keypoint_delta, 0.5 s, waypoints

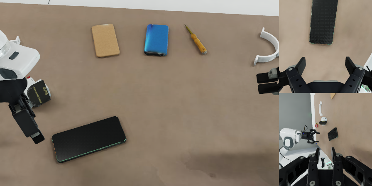R 254 510 427, -93 35 11, 35 94 -4, 32. L -226 624 387, 25 95 -20, 44 -29 -85, 87. Camera 717, 0 79 62, 100 -1 0

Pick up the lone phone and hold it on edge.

R475573488499439504472436508 L507506499504498499509499501
